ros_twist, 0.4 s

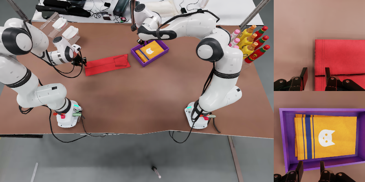R 535 -98 201, 12 -16 -98, 58 -79 20, 34. L 408 473 39, 4 -13 -99, 27 -95 14, 32. Camera -245 -20 1088, 36 -1 -93, 1 -100 1

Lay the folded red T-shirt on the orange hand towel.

right_twist: {linear: {x: -0.047, y: 0.113, z: -0.076}, angular: {x: 0.21, y: 0.12, z: -0.07}}
right_gripper: {position: 0.034}
left_twist: {linear: {x: 0.003, y: -0.001, z: 0.000}, angular: {x: 0.00, y: 0.00, z: 0.00}}
left_gripper: {position: 0.032}
